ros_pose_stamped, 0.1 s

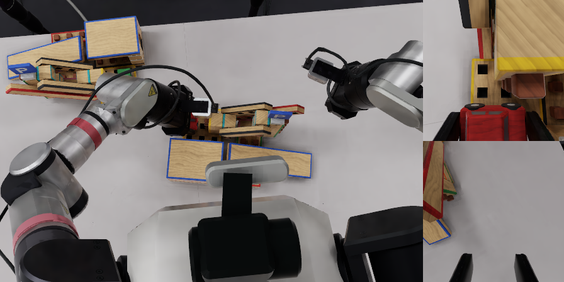R 322 -283 175, 15 19 -97, 84 -54 3, 42. L 333 50 47, -8 -49 -87, -99 17 0, 66. Camera 82 21 1224, 15 -2 -99, -10 -100 0
right_pose: {position: {x: 0.3224, y: -0.2831, z: 0.1748}, orientation: {x: -0.870, y: -0.478, z: -0.114, w: 0.047}}
right_gripper: {position: 0.0423}
left_pose: {position: {x: 0.3326, y: 0.0496, z: 0.0469}, orientation: {x: 0.624, y: -0.738, z: 0.169, w: 0.197}}
left_gripper: {position: 0.0656}

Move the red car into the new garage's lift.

right_pose: {position: {x: 0.3226, y: -0.2829, z: 0.1749}, orientation: {x: -0.870, y: -0.478, z: -0.115, w: 0.047}}
right_gripper: {position: 0.0427}
left_pose: {position: {x: 0.3327, y: 0.0442, z: 0.0419}, orientation: {x: 0.624, y: -0.738, z: 0.168, w: 0.196}}
left_gripper: {position: 0.0251}
